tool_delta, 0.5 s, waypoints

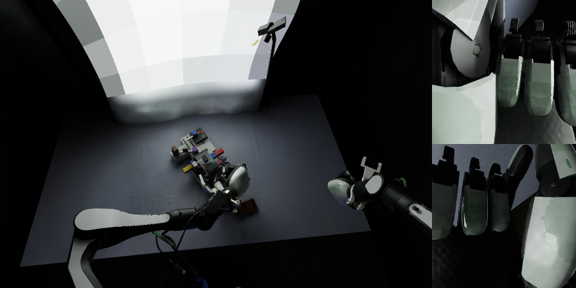R 502 777 244, 82 54 -18, 52 -84 -12, 9, tips 51 91 63, 56 59 68, 21 75 0, 32 74 -16, 44 72 -32. L 21 849 297, -20 94 28, 82 0 57, 4, tips 37 -87 64, 38 -60 70, 15 -76 5, 31 -74 -7, 46 -73 -20. Camera 953, 0 89 45, 100 0 0

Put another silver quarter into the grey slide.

R501502501499500501498t500500500i500500500 L501501517500500500496t500500500i500500500m500500500
